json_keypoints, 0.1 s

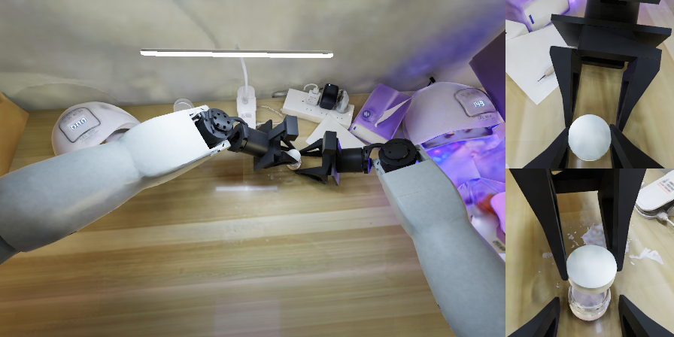R 547 -215 16, 18 87 -45, 98 -19 1, 48. L 553 -187 48, -2 -83 -56, -100 2 0, 32. Camera 309 -84 559, 38 -1 -92, -3 -100 1
{"right": {"points": [526.2, -319.3, 70.3, 514.0, -207.9, 15.3, 581.0, -221.1, 16.1]}, "left": {"points": [555.0, -88.0, 115.7, 527.0, -186.6, 48.2, 579.1, -187.8, 48.4]}}

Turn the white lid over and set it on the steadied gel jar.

{"right": {"points": [526.7, -319.3, 69.4, 524.2, -209.9, 14.8, 570.9, -219.1, 15.1]}, "left": {"points": [554.6, -91.7, 112.9, 531.9, -190.4, 45.3, 573.3, -191.3, 45.5]}}
